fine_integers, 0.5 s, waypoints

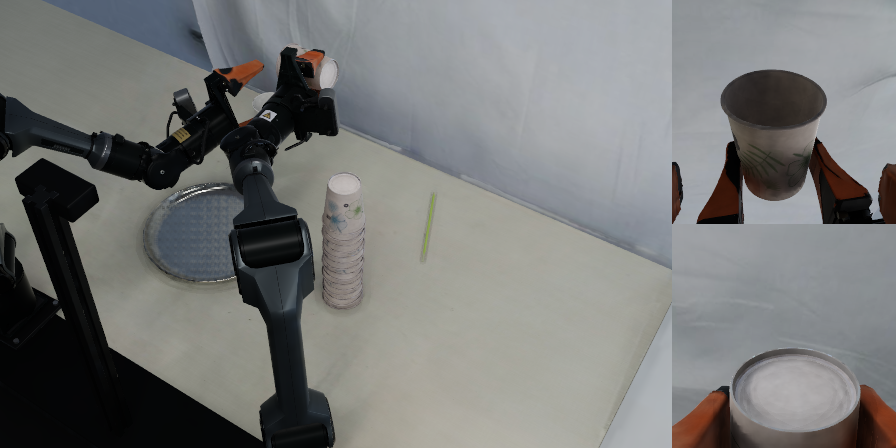R 466 -34 362, 100 7 -1, 0 -14 -99, 57. L 393 29 345, 92 -32 22, -18 14 97, 95. Camera -496 -666 1215, 59 36 -72, 53 -85 0
46562,-3397,36165,-13502,10873,-12530,5681,39335,2859,34496,11242,8687,9762,9542

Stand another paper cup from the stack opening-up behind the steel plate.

46527,-3372,36242,-13499,10859,-12504,4658,46387,649,35695,11244,8688,9762,9566
